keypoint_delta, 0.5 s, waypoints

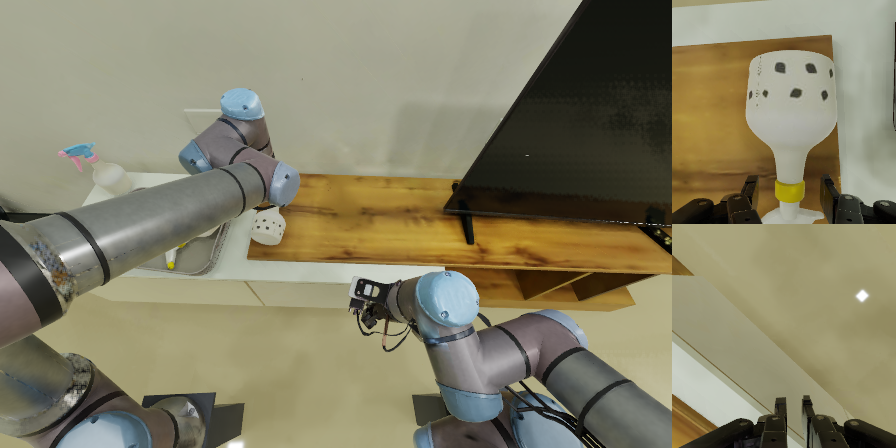R 106 656 177, -21 95 23, -73 1 -69, 14. L -174 630 484, 1 100 4, -99 1 12, 52. Camera 1177, 2 85 53, 100 -2 0

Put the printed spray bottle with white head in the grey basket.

R500500500497500497503500503 L499555502538499495458500505
